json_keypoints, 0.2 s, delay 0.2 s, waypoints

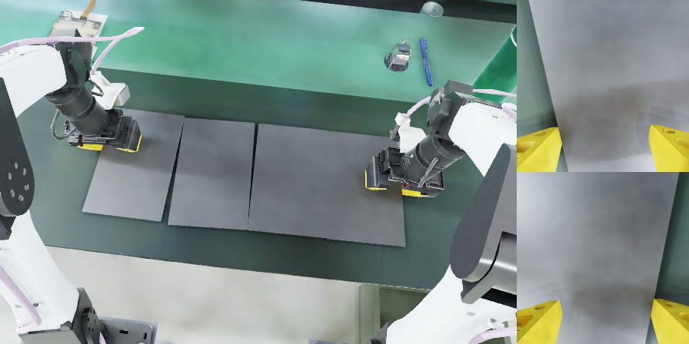R 324 -264 18, -2 17 -99, 2 -99 -17, 60. L 347 270 17, 1 -16 -99, -2 -99 16, 60. Camera 5 -11 709, 42 0 -91, 10 -99 5
{"right": {"points": [326.1, -284.4, 135.9, 323.0, -224.8, 24.3, 324.2, -304.1, 10.9]}, "left": {"points": [345.8, 290.0, 135.7, 345.9, 230.7, 24.0, 347.4, 309.7, 10.8]}}

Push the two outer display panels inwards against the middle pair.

{"right": {"points": [324.7, -287.0, 137.1, 324.1, -222.4, 28.3, 322.9, -300.8, 11.3]}, "left": {"points": [344.9, 291.7, 137.4, 343.8, 225.8, 29.5, 344.3, 304.0, 11.5]}}
